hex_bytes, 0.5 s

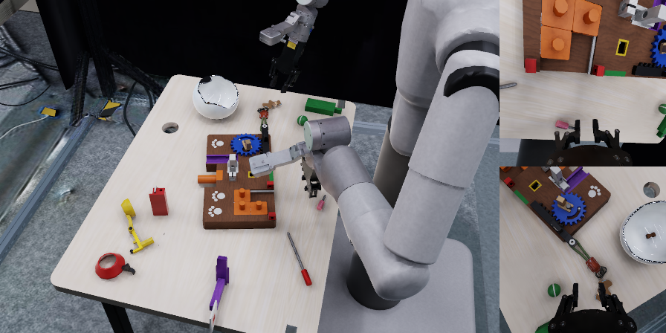R 84 866 1148, -32 89 -32, -73 -1 68, 34. L 141 916 824, -6 94 34, -19 -34 92, 21. Camera 984, 0 72 69, 100 0 0

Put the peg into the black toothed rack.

79774B6B85EC850BF284A7AE73A7CD8546953AC9A5
